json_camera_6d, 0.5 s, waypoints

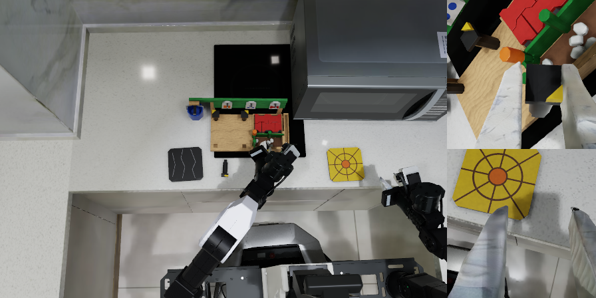R 481 86 1194, -18 -55 82, 97 -22 7, 40. L 134 -4 1285, 12 -59 80, 59 69 42, 23. Camera 1336, 0 -28 -96
{"right": {"position": [0.481, 0.086, 1.194], "rotation": [-0.144, -0.809, -0.570, 0.973, -0.219, 0.065], "gripper": 0.040}, "left": {"position": [0.134, -0.004, 1.285], "rotation": [0.795, -0.421, -0.436, 0.594, 0.687, 0.419], "gripper": 0.023}}

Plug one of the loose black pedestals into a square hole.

{"right": {"position": [0.480, 0.086, 1.194], "rotation": [-0.144, -0.809, -0.570, 0.974, -0.219, 0.065], "gripper": 0.041}, "left": {"position": [0.078, -0.030, 1.296], "rotation": [0.027, -0.639, -0.769, 0.999, 0.033, 0.007], "gripper": 0.000}}
